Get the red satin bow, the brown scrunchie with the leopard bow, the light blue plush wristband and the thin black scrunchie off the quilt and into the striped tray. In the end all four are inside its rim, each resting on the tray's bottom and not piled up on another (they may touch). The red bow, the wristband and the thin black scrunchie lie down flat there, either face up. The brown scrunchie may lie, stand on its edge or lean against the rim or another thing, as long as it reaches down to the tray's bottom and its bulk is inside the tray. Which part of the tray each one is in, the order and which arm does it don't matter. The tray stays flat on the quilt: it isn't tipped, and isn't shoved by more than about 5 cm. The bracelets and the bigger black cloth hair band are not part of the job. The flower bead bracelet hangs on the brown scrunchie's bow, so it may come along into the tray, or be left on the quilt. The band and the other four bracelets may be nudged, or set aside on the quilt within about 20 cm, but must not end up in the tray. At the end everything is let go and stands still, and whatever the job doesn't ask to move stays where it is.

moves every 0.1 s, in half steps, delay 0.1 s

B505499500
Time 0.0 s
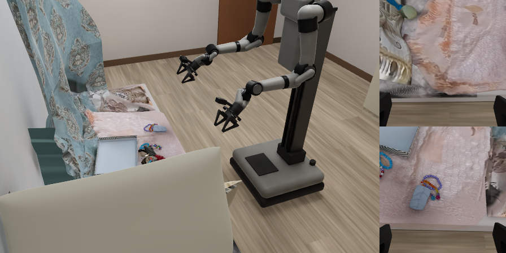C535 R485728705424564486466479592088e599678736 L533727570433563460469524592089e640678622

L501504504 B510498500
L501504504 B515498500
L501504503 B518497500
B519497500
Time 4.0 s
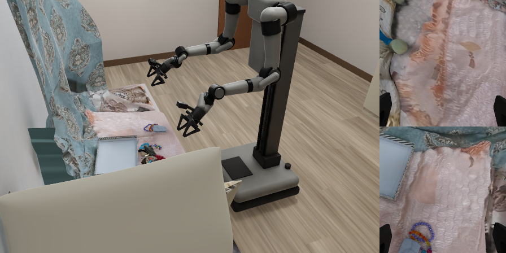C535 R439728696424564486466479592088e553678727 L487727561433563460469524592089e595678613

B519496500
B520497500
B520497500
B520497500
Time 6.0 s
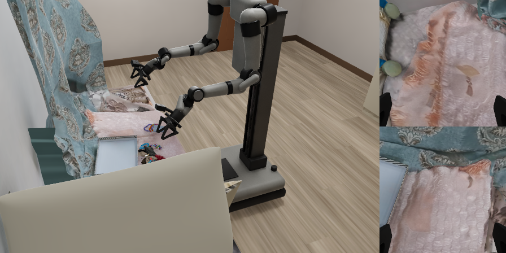C535 R414728691424564486466479592088e529678722 L463727556433563460469524592089e570678608

B519496500
B519497501
B519497500
B519497500
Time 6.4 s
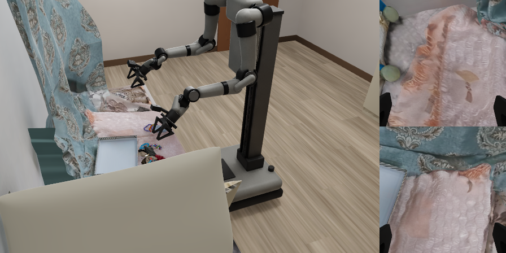C535 R410728690424564486466479592088e524678721 L458727555433563460469524592089e566678607

B519497500
B519496500
B519496500
B519496500
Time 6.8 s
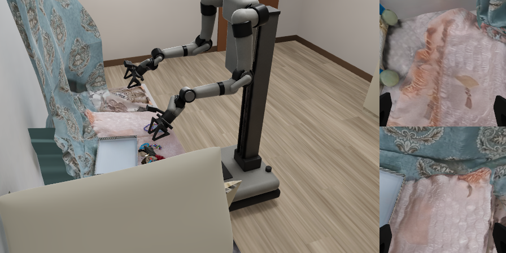C535 R405728689424564486466479592088e520678720 L454727554433563460469524592089e561678606

B519496500
B519497500
B519497500
B519497500
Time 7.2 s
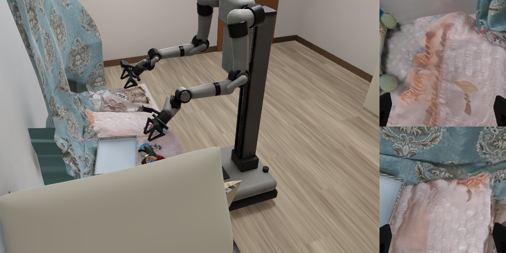C535 R400728688424564486466479592088e515678719 L449727553433563460469524592089e556678605

B520497500
B520496500
B520496500
B519496500
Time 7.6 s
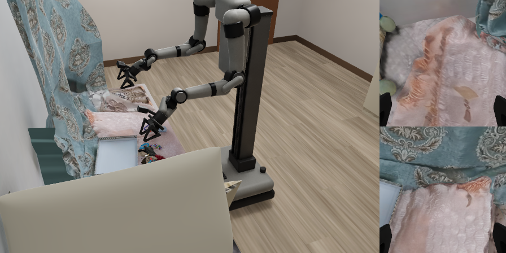C535 R395728687424564486466479592088e510678718 L444727552433563460469524592089e552678604

B519497500
B519497500
B519497500
B519497500
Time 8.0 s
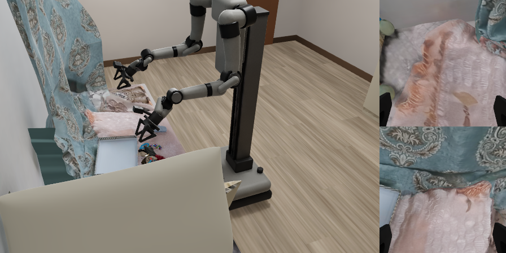C535 R391728686424564486466479592088e505678717 L439727551433563460469524592089e547678603

B519496500
B514497500
B509498500
B505499500
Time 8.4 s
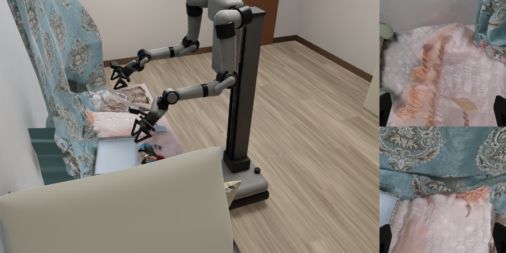C535 R386728685424564486466479592088e502678716 L435727551433563460469524592089e543678602

hold
hold
hold
hold
R529506502499504496500 L511506523505500498485
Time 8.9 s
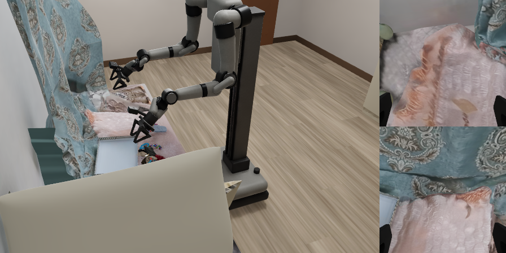C535 R386728685424564486466479592088e502679717 L435727551433563460469524592089e543678603

R559512507497506490500 L523512547512498496485
R578518509496508488500 L533518563515498493492
R562526512498506489500 L525518547511498493500
R557520512499506491500e550520491 L523516547512498496500
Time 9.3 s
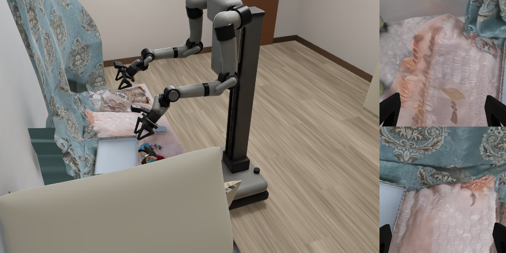C535 R398731685428568488468483593088e510682717 L439730560436568465469518593073e547680606

R564514511498508489500e558522487 L528516551513498494500
R571510504495508490500 L529514560515498493500e518518543
R554514503497504490500 L523516547513500494500e514516539
R561520507498506489500 L523514549512500496500
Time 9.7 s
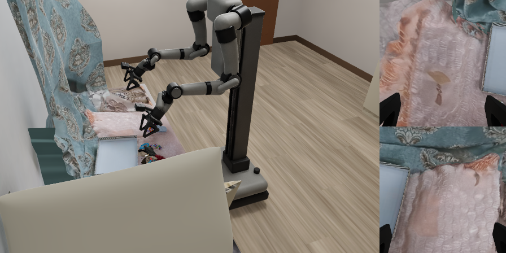C535 R409733687432573490471486595088e520685716 L444732570439574471468511594073e550683611

R567514507498508489500e557512483 L530516551513498494500
R572510507497508490500e566512477 L530514558515498495500
R558518504497506490500 L523516547513498494500
R559518507497506490500 L524514545511498493500
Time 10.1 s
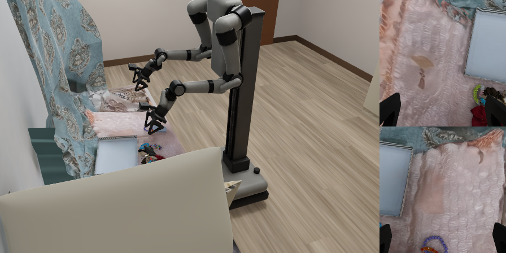C535 R422736688437577491474490596088e530687714 L450735578442578477468504595073e553685617

R565514509497508490500 L527512550513498494500
R571510509495508490500 L528512563515498495500e515510548
R557514508497506490500 L526516546511498493500e511508545
R559516507498506489500e546500478 L525514549512498496500
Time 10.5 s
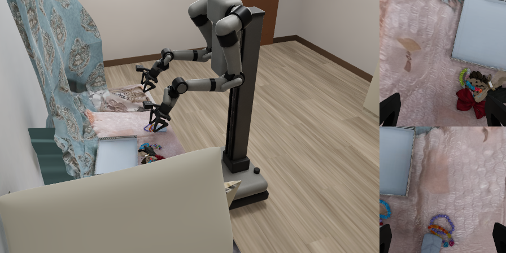C535 R434738690441581492477493597088e539687713 L455738588446582482466499594073e556687623

R566512507498508489500e554498475 L527514554515498495500
R569510504495508490500 L525510560515500495500
R558516504497506490500 L523514547513500494500
R549512505499506491500 L521510537510498495500
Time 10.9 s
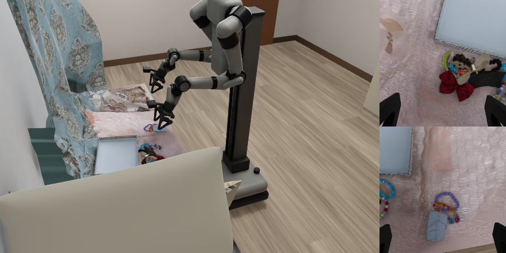C535 R446741691447584493481497598088e548686710 L459740597449585489466491594073e558687629

R541506504498506493500 L518506532508498496500
R537504503498504495500 L516506533507500498500
R531504503498504495500 L516508527506500496500e505500527
R529506502499504496500 L513506522506498496500e501500528
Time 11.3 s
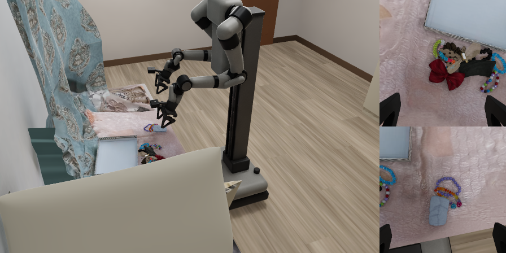C535 R452742692450586494484498599088e553685709 L463742602451587492465489593073e560687633

R522504499499502496500 L505502521506498500500
R518502498 L505502517
R517500500499502497500e515496488 L507502515504500499500
R517502500e516496486 L505500515
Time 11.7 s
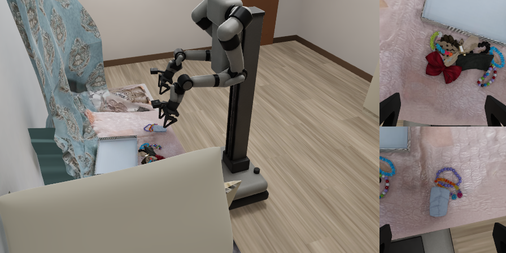C535 R456742692451587494485498599088e556684709 L464743605452587493464487592073e561687636

R518502498497502497500 L505500515504500499500
R511500498 L503502514
R505498498 L501500509
L500498506
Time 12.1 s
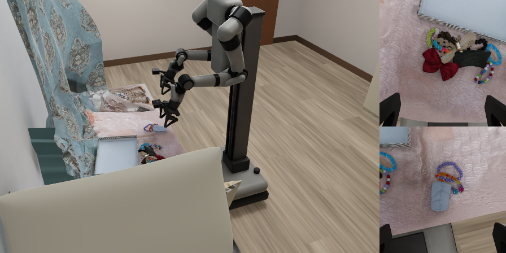C535 R458743692452588494486499599088e558684707 L465743607452587495464486592073e561687637

L500498506
L500498506
L501500504
L501500504
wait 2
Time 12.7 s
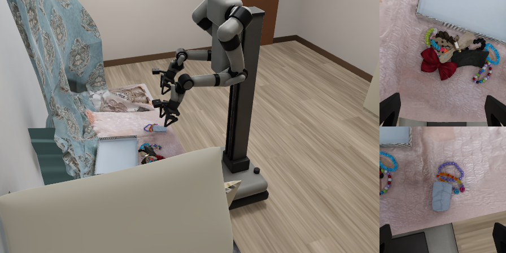C535 R458743692452588494486500599088e558685707 L465743607452587495464485592073e561689637

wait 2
R500514500e500514500 L500514500e498514499
R500528500e501528498 L498528499e498528499
R500540500e500540500 L500540500e498540499
R500544500e500544500 L500544500e498544499
R500546500e500544500 L500544500e498544499
R500544500e500544500 L500544500e498544499
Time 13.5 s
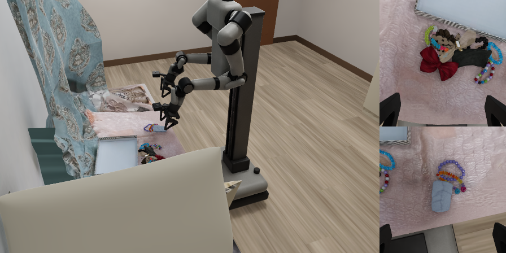C535 R458749692452588494486499599088e558691707 L465749607452587496464485592073e561694637

R500546500e500544500 L500544500e498544499
R500544500e500544500 L500544500e498544499
R500546500e500544500 L501544498e498544499
R500546500e500544500 L501544498e498544499
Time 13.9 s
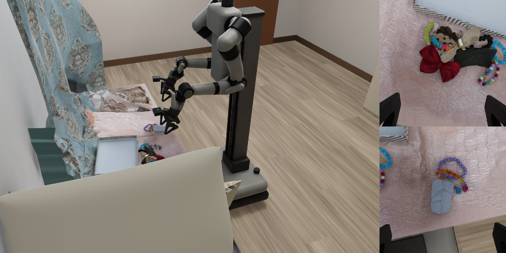C535 R458756692452588494486500599088e558698707 L465756608452587496464485592073e561701637

R500546500e500544500 L501546498e498544499
R500546500e500544500 L501546498e498544499
R500546500e500544500 L501546498e498544499
R500544500e500544500 L501546498e498544499
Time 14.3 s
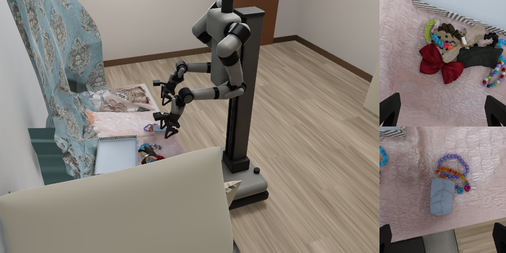C535 R458763692452588494486500599088e558705707 L465763608452587496464485592073e561708637

R500544500e500544500 L501546498e498544499
R500544500e500544500 L501544498e498544499
R500546500e500544500 L501544498e498544499
R500546500e500544500 L501546498e498544499
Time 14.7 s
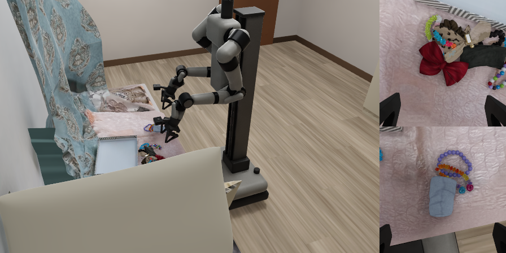C535 R458770692452588494486500599088e558711707 L465770608452587496464485592073e561715637

R500544500e500544500 L501546498e498544499
R500544500e500544500 L501544498e498544499
R500544500e500544500 L498544499e498544499
R500544500e500544500 L500546500e498544499
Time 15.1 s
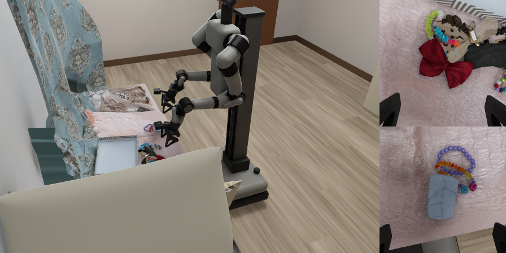C535 R458777692452588494486500599088e558718707 L465777608452587496464485592073e561722637

R500544500e500544500 L501544498e498546499
R500546500e500546500 L501544498e498546499
R500546500e500544500 L501546498e498544499
R500544500e500544500 L501546498e498544499
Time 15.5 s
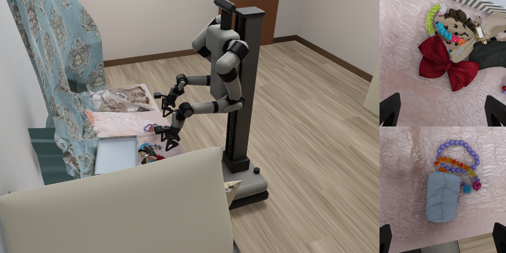C535 R458784692452588494486500599088e558726707 L465784608452587496464485592073e561729637

R499544502e500544500 L500544500e498544499
R499544502e500544500 L500544500e498544499
R500532500e500532500 L501532498e498532499
R499520502e499520502 L501520498e498520499
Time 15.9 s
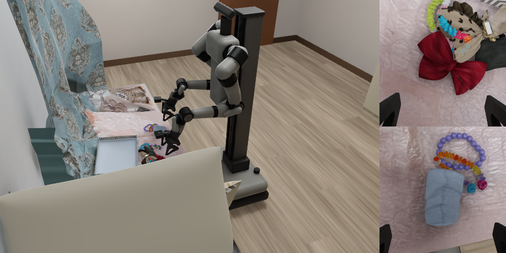C535 R458791692453588493486500599088e558731707 L465791608452587496464485592073e561735637

R499512502e499512502 L499512497e498512499
R499510502e499512502 L500510500e498512499
R499510502e500512500 L498510499e498512499
R499510504e500512500 L499510497e498512499
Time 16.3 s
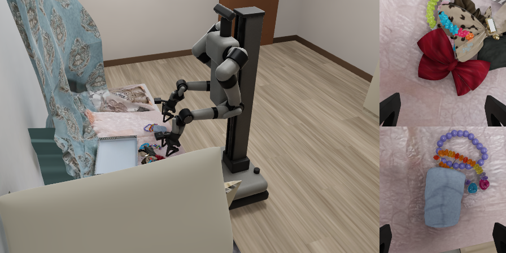C535 R458792692452588493486500599088e558733707 L465792608452588496464485592073e561737637

R499508502e499510502 L499508497e498510499
R499506502e499510502 L501506498e498510499
R499508502e500512500 L499508497e498512499
R499510502e500514500 L499508497e498514499
R499510502e499512502 L499510497e498512499
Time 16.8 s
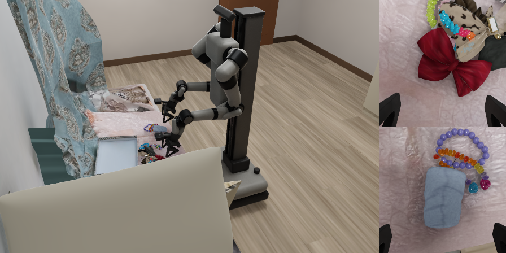C535 R458794692452588493486500599088e558734707 L465793608452588496464485592073e561738637

R499508502e499510502 L501508498e498510499
R499508502e500510500 L499508497e498510499
R499508502e500512500 L499508497e498512499
R499508502e499512502 L498506499e498512499
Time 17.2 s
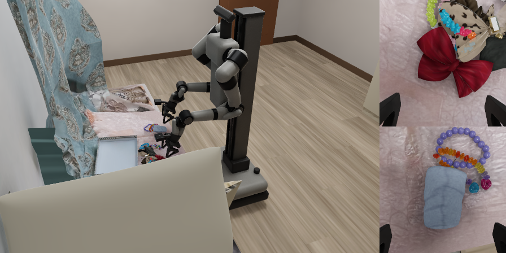C535 R458794692452588493486500599088e558735707 L465794608452588496464485592073e561739637

R499506502e499510502 L498506499e498510499
Re500504500 Le498504499
Re500502500 Le498502499
Re499502502 Le498502499
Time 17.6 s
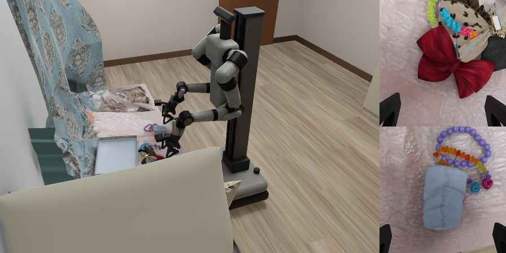C535 R458795692452588494486500599088e558736707 L465795608452588496464485592073e560740636

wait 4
R496526501501502504495 L483522489500500500495
R494548500498502510495 L463544480503500499495
R500560500499502508495 L455548477502500501495
R501554503499500504495 L456536480
R492540499499500502495 L465534490
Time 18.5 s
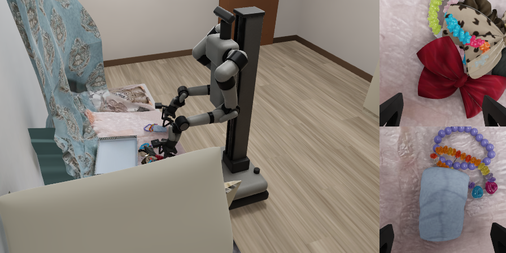C535 R457803692447585494487499599082e559736706 L458803605452588497464484592068e554739634

R492534499499500502495 L476534491
R485526495 L481528493
R484524496 L482522496
R486522497 L486518497
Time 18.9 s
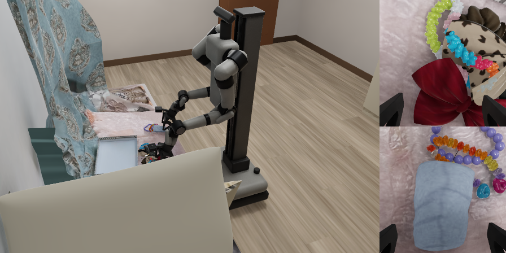C535 R456809692447585495487498599078e557736706 L454809604452588497464484592068e550739633

R489516496 L491514497
R491514497 L491514495
R491516497 L489516496
R492512497 L492512497
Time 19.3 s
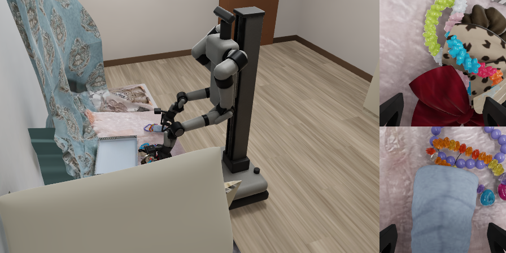C535 R454811692447585494487499599078e555737705 L453811604452588497464484592068e548739632

R492512497 L494508498
R491516497 L492508497
R492514497 L494508498
R497506497 L497504497
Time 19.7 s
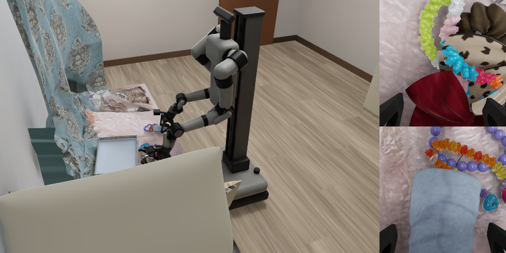C535 R453813692447585494487499599078e554737705 L452812604452588497464484592068e547738632

R497504497 L498504495
R499504497 L497504497
R499504497 L499504497
R499504497 L499504497
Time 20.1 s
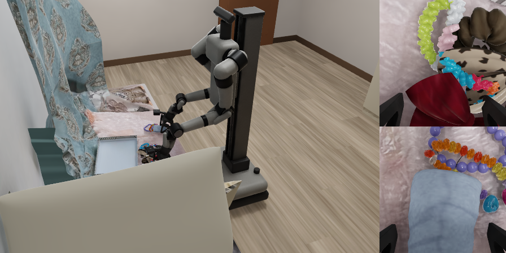C535 R453813692447585494487499599078e554737705 L452812604452588497464484592068e546738632

R499504497
R500504500
hold
hold
